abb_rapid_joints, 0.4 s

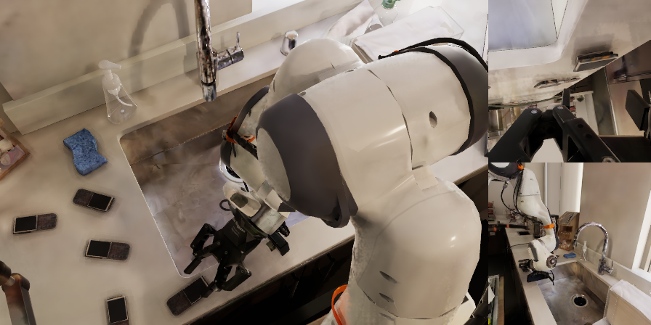R joints 3 14 -5 -156 68 112 -161, 256 188 49, -26 86 -44, -96 -20 18, 59. Camera -4 206 961, 45 -21 -87, -42 -91 0
MoveAbsJ [3.1,13.9,-5.0,-156.5,68.2,112.2,-160.7], vmax, fine, tool0;
g_MoveTo 59.2;

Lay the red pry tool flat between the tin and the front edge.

MoveAbsJ [2.5,10.2,-6.8,-157.4,64.3,113.2,-152.4], vmax, fine, tool0;
g_MoveTo 29.7;
